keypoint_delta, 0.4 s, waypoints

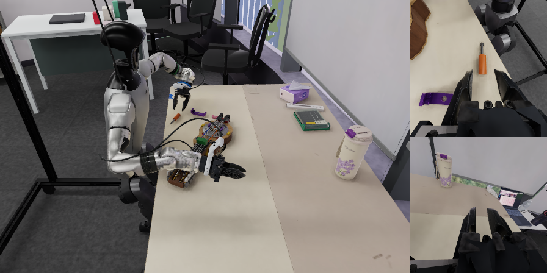R 109 601 643, 98 16 -14, -10 -25 -96, 21. L -127 725 1223, -26 71 -66, -93 0 36, 40. Camera 768, 0 59 81, 100 0 0

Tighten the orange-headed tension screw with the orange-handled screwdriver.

R500500500501501505500499496 L490530472496500501505500498
